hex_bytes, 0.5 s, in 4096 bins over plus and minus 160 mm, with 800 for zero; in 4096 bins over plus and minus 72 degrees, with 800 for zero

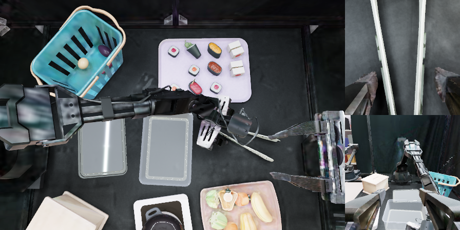R 175 407 4, -100 0 1, 1 -3 100, 55. L 156 681 75, 61 75 -27, -40 0 -92, 49. Camera 707, -1 98 18, 100 1 0

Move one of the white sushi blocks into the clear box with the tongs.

8008008008008008000008027FE7FF8018008036F3
